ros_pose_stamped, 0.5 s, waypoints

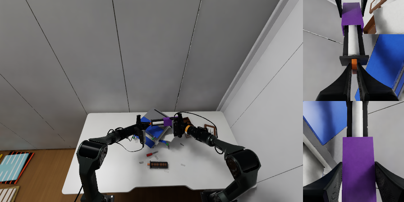R 425 -105 204, 67 58 -47, 52 8 85, 50. L 420 49 196, 52 -81 -27, -52 -6 -85, 8. Camera -84 59 985, 67 -3 -74, -3 -100 2
right_pose: {position: {x: 0.4254, y: -0.1047, z: 0.2045}, orientation: {x: 0.465, y: 0.718, z: 0.496, w: 0.147}}
right_gripper: {position: 0.0499}
left_pose: {position: {x: 0.4196, y: 0.0486, z: 0.1964}, orientation: {x: -0.404, y: 0.686, z: -0.605, w: 0.024}}
left_gripper: {position: 0.0080}

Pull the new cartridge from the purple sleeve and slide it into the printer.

right_pose: {position: {x: 0.4283, y: -0.1348, z: 0.2026}, orientation: {x: 0.477, y: 0.716, z: 0.485, w: 0.153}}
right_gripper: {position: 0.0392}
left_pose: {position: {x: 0.4152, y: 0.0788, z: 0.1947}, orientation: {x: -0.406, y: 0.688, z: -0.601, w: 0.022}}
left_gripper: {position: 0.0000}
